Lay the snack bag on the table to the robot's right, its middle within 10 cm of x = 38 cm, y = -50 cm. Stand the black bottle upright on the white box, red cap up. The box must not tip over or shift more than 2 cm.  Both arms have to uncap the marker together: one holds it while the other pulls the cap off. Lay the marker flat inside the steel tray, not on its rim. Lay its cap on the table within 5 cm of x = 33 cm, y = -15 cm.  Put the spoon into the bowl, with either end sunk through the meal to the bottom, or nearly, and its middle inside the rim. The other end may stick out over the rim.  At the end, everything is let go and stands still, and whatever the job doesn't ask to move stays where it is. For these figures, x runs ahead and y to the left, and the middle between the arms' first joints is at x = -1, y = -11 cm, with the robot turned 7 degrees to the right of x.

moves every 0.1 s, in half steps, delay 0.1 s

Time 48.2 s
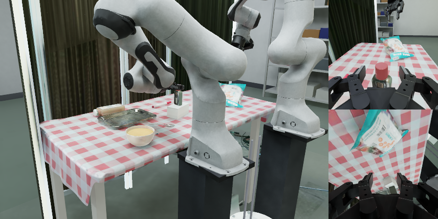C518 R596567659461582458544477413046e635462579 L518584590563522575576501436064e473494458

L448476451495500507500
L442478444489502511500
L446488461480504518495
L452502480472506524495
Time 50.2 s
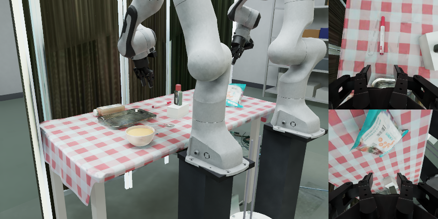C518 R596567659461582458544477413046e635462579 L480589614520595522572501431044e504470506

L535566554496502500500
L529558543
L522546538
L516536536
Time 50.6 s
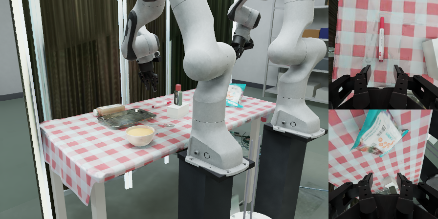C518 R596567659461582458544477413046e635462579 L485597619519597517572498430044e503475513

L515530535
L515526533
L515526533
L516526532
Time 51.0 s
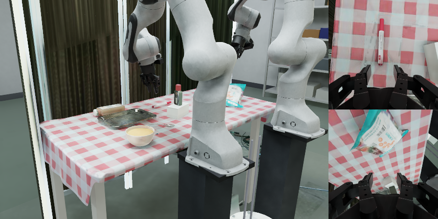C518 R596567659461582458544477413046e635462579 L487599621519597517572498430044e502476515

L516528532
L514526531
L508522529
L505518526
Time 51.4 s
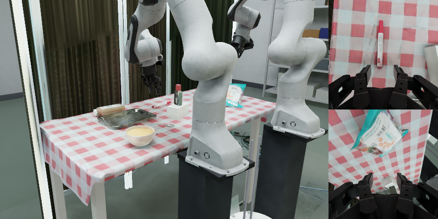C518 R596567659461582458544477413046e635462579 L489601622519597517572498430044e502477516

L504516525
L502514524
L504516523
L505514521
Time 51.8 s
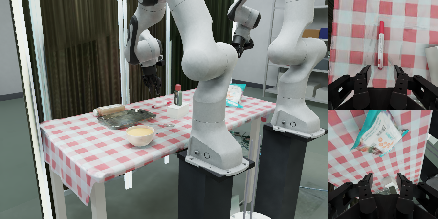C518 R596567659461582458544477413046e635462579 L489601623519597517572498430044e502478516

L505512515
L501506509
hold
L496496499
